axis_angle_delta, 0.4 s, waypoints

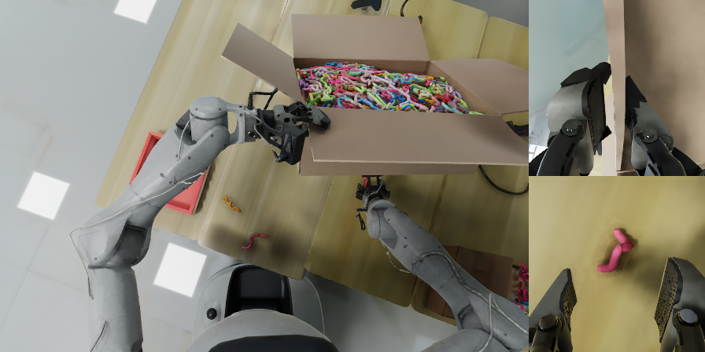R 454 -364 44, 56 -8 -82, 5 -99 13, 61. L 526 -127 471, 7 -99 -12, -63 5 -77, 6. Camera 295 6 1123, 17 -1 -99, 1 -100 1

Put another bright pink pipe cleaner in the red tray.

right position: 1.8 0.0 -2.1; rotation: 0.05 0.04 -1.00 7.4; gripper: 5.1
left position: 0.0 0.0 0.0; rotation: 0.41 -0.78 0.47 0.1; gripper: 0.0
